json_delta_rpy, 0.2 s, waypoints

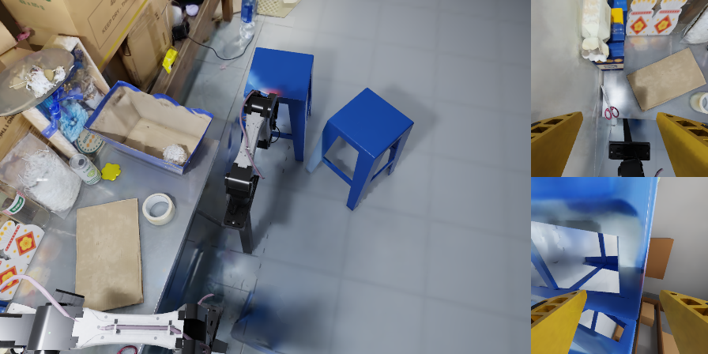R 6 -756 -163, 3 -94 -34, 1 -34 94, 93. L 270 279 306, 46 1 -89, 2 -100 0, 94. Camera -197 234 1183, 10 -43 -90, -97 -23 0

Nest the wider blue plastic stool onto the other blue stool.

{"right": {"position": {"x": 0.2, "y": -3.9, "z": -2.6}, "rotation": {"roll": -1.0, "pitch": 0.1, "yaw": 1.5}, "grip": 1.00}, "left": {"position": {"x": 0.1, "y": 0.0, "z": 0.1}}}
